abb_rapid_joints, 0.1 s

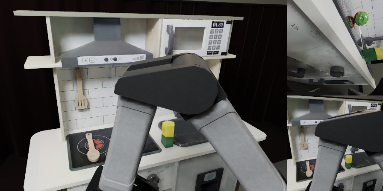R joints 61 130 52 -19 70 30, 251 139 -51, 80 -49 -34, 7 -49 87, 56. Camera -153 330 412, 86 -34 -37, -36 -93 3
MoveAbsJ [61.0,129.7,51.9,-19.0,70.2,29.6], vmax, fine, tool0;
g_MoveTo 56.2;

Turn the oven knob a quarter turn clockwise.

MoveAbsJ [60.1,130.4,49.1,-6.4,74.7,21.4], vmax, fine, tool0;
g_MoveTo 56.0;
